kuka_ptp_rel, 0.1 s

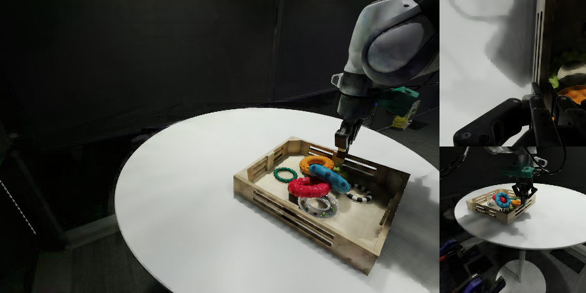R joints 21 15 -18 -125 5 139 -15, 557 25 52, 0 -1 -100, -25 97 -1, 10. Camera 287 553 369, 77 -41 -49, -49 -87 -4

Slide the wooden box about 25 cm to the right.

PTP_REL {A1 -0.64, A2 -0.80, A3 -0.49, A4 0.28, A5 -0.28, A6 -1.03, A7 -0.90}
GRIP(0.0)
